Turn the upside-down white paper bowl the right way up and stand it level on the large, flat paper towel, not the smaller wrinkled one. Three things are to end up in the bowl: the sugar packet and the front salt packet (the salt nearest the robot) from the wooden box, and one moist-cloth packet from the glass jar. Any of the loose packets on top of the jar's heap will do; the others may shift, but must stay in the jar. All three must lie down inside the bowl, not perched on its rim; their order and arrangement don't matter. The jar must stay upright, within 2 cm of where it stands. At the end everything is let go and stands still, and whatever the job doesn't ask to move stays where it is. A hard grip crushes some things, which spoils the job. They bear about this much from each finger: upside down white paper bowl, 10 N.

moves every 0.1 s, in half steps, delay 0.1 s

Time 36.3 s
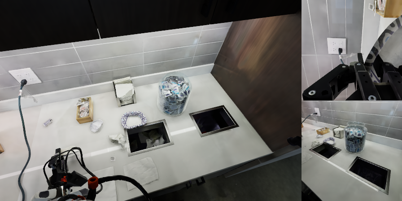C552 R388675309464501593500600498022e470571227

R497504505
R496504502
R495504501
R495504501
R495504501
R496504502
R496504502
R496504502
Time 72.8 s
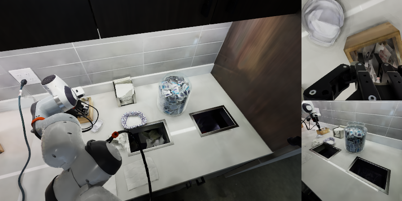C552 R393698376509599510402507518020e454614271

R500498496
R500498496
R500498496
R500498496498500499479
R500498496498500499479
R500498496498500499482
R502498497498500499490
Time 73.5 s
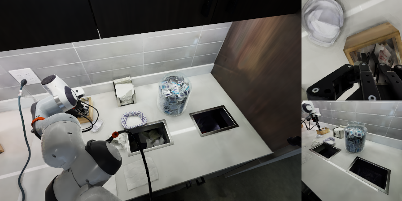C552 R393698376509599510402507518010e454614271

R502498497498500499490
R502498497498500499490
R502498497
R502498497
R502498497
R502498497
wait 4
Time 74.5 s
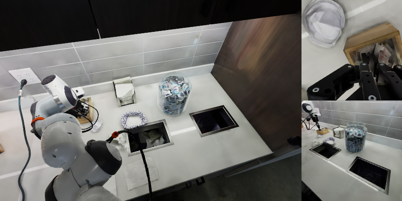C552 R393698375510599509402508518009e454614271

hold
R498490503
R498482503
R497474505
R496468507
R498476508
R497484510
R498494511
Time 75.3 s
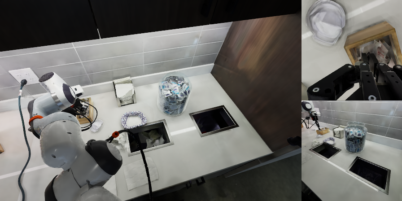C552 R393694375509599508402508518009e454613271

R499500509
R498500508
R498500508
R498500508
R498502508
R499502509
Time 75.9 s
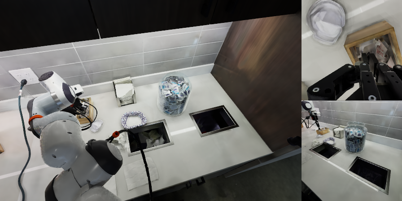C552 R393693375509599508402507518009e455613271

R500504507
R500504507
R500506504
R500504504
hold
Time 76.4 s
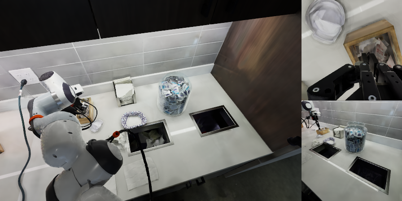C552 R393694376509599509402507518009e455614271

hold
hold
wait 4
R503478479
R508456460
R513446431499496502491
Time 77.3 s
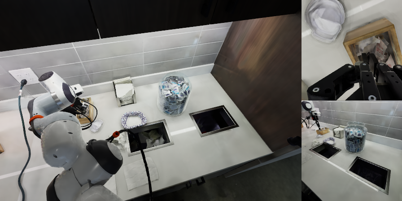C552 R393693376510599510402508518009e455612270

R520444405497494501491
R524458409497494501491
R534476397495490501491
R540494391493486503491
R544506384493482503491
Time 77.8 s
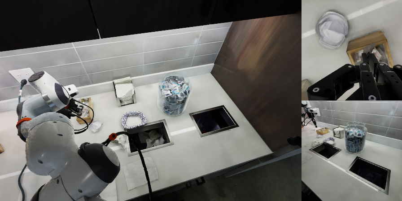C552 R392686365509599509401508513009e456599262

R546508376493478503491
R546506369495476504491
R545504363494476506491
R544504361494476506491
R547504360492476505491
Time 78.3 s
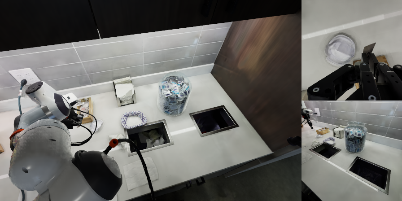C552 R396687349508599508400508500009e462586252

R546506362492476505491
R546506364493476508491
R545506366493476508491
R547506367493476508491
R547506367494476506491
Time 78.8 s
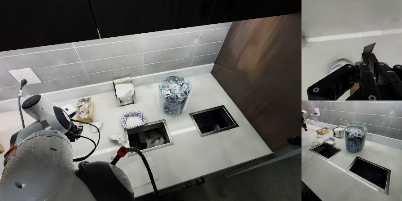C552 R400688330506600506401507486009e470576244

R545506366494476506491
R544506368496478507491
R544506368496478507491
R546508369496476507491
R546508369493476508491
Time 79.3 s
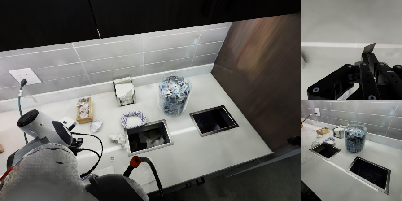C552 R403689311504600504404505473009e480569237

R546510369493476508491
R547510372493476508491
R546512376496476507491
R544528380496482507491
R543542386497486505491
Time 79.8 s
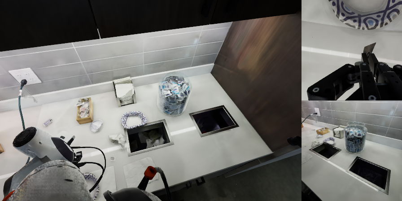C552 R407691293502600501408503460009e488565232

R542550395497490505491
R539558411498494503491
R535558426
R532554440
R526546448
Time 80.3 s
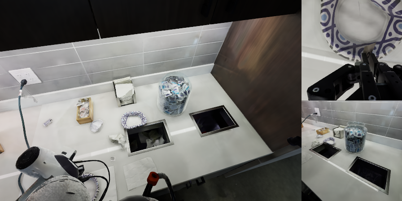C552 R410699281502600500411502455009e490564229

R524540456
R519538465
R517536471
R515534474
R516534477
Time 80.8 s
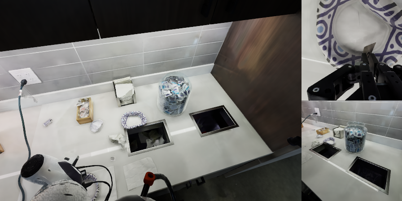C552 R411704278502600501411502454009e489565229

R514534476
R514534476
R514528476
R514522476498504503491
R514516476498504503491
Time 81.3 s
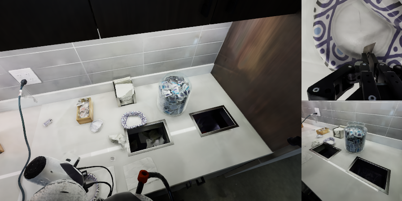C552 R411708278502600501411502454009e486565230

R514512476498504503491
R517510475498506503491
R517510475498506503491
R516508477498504503491
R511502481
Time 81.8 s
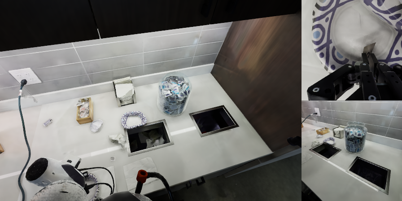C552 R412710276501600501411502455009e486565230

R507496488
R503492495
R502492501
R501494503
hold
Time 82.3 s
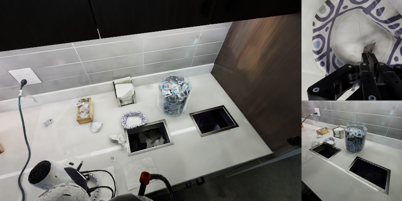C552 R413709275500600500410500456009e488565230

hold
hold
hold
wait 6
R499504502498500499515
R499502502498500499515
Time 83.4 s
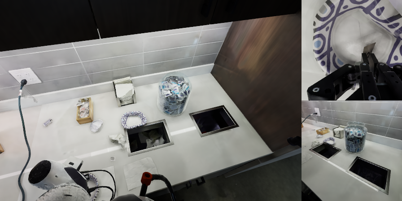C552 R413709275500600500410500456009e488565229

R499502502498500499515
R499500502500500500507
hold
R496498502
R496498502
R496498502
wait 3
R501468503
R500434504
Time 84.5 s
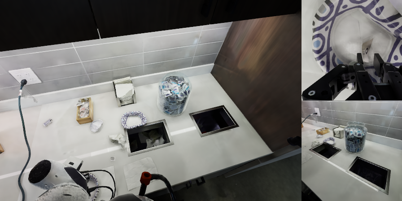C552 R413709275500600500410500456024e489565229

R498408515
R497390524
R496404549503506499500
R495426571505514499500
R497454571505514499500
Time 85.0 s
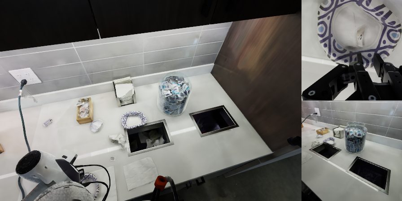C552 R410693280499600499409499459024e494563228

R493476582507518497500
R488490586508520495500
R482498596508522495500
R477500605506524494500
R475502608506526494500
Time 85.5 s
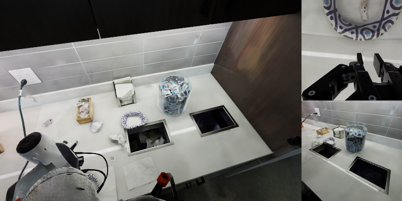C552 R408689294498600501405499468024e491565231

R472500609506528494500
R470500605505528496500
R468500604504528498500
R466498603504528498500
R468498604504528498500
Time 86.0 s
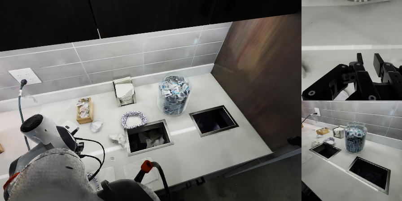C552 R404688313500600504402500481024e482569237

R468498604504528498500
R467498606504528498500
R467498606504528498500
R467498609504528498500
R467500609504528498500
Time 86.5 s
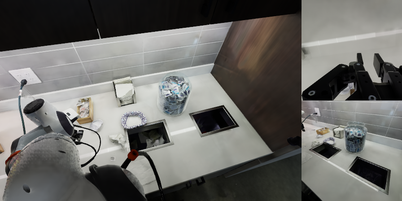C552 R399686330501600506400501494024e473575244

R466500610504530498500
R466500610504530498500
R465498612504530498500
R465498612504528498500
R466498615504528498500
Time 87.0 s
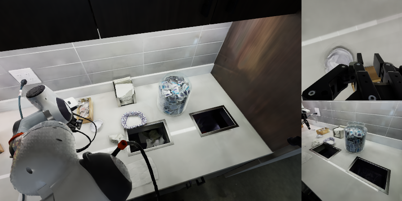C552 R394685347502600507400501508024e465584253

R466498615504530498500
R467506618505530499500
R468510616505530499500
R473514600505526499500
R476524586504518498500
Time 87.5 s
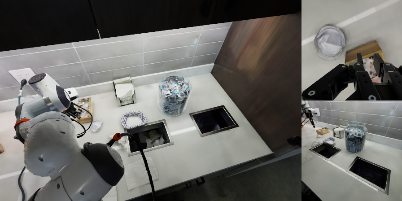C552 R390685364503600507402502521024e459598263

R480530572504514498500
R484532562503510499500
R487524548504510500500
R491522542504510500500
R495516536503510502500
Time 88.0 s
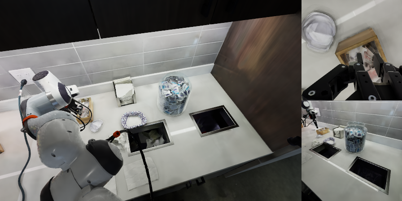C552 R387691372505600508403503523024e455610270

R497514533503510502500
R498514531502510501500
R500514531502508501500
R499514529502508501500
R499514529503508502500
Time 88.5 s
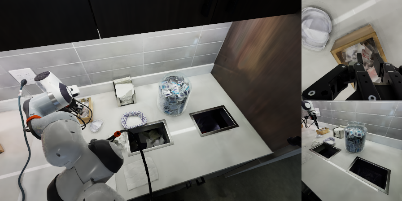C552 R386693374506600508403504523024e455616272

R499510525502508504500
R501506522502510504500
R502500520502510504500
R503498518502508504500
R501496517502508501500
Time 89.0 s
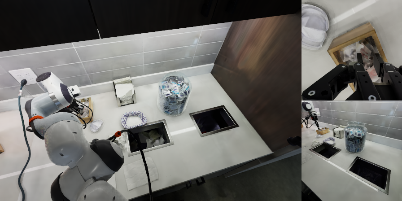C552 R386695376505600508403503523024e455619274

R502498515502508501500
R502500515502508501500
R503502511502506501500
R503502507
hold
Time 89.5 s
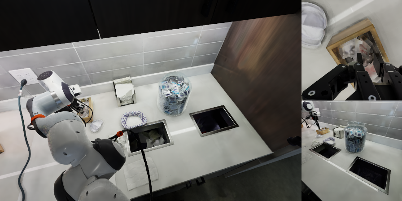C552 R386695378504600508404502527024e455621275

hold
hold
hold
hold
hold
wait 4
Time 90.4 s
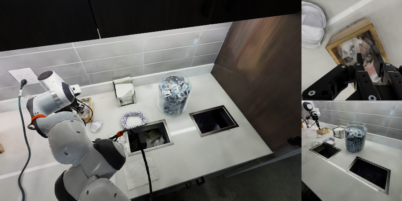C552 R386695378504600509404502527024e455621275

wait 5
R503504495498496499500
R504510489496492500500
R504514486496488500500
R504516486493486500500
R502514489495488501500
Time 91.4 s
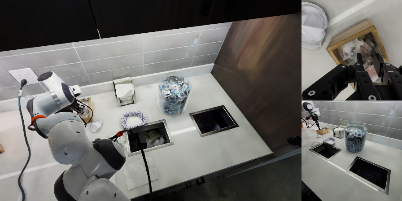C552 R386696377505600508403503525024e455621275

R501512494496490502500
R502512497499492502500
R501512498499494502500
R500512500499494502500
R499512502501494503500
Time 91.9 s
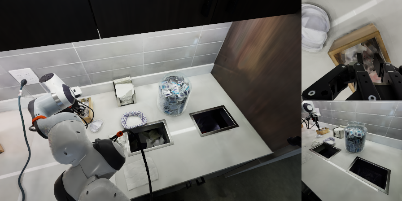C552 R387698376506600506403504523024e455621275

R498510503501494503500
R498508503501494503500
R497506505501494503500
R497506505501494503500
R497506505501494503500
R497506505501494503500
R497506505
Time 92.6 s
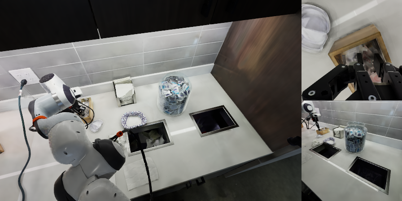C552 R387699375506600506402505522024e455621275

R497506505
R498506503
R501506503
R502506501
R502506501
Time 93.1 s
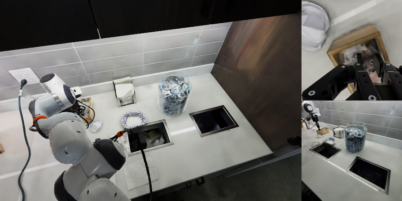C552 R386699376505600507402503520024e455621275

R503506499
R501506498
R501506498500502500490
R501506498500502500490
R504506498500502500492
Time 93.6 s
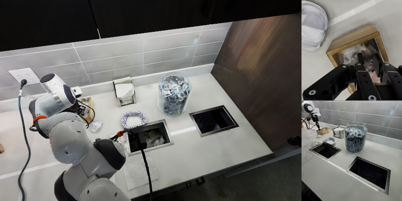C552 R386699376504600507402502520018e455621275

R507506497
R507506497
R507506497
R507506497
R507506497
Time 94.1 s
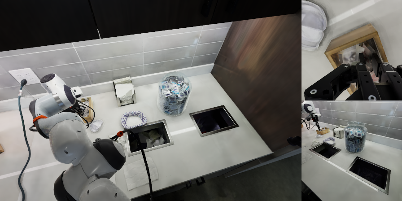C552 R386699377503600507402502520018e455621275

R507506497
R507506497
R507506497
R507506497
R507506497
R507506497
R507506497
R507506497
R507506497
R507506497
R507506497
R507506497
R507506497
R507506497
R507506497
R507496497
R505488499
R504480500
R504472500
R504472500
R503472499
R503472499
R501472498
R499472497
R499472497
R499476497
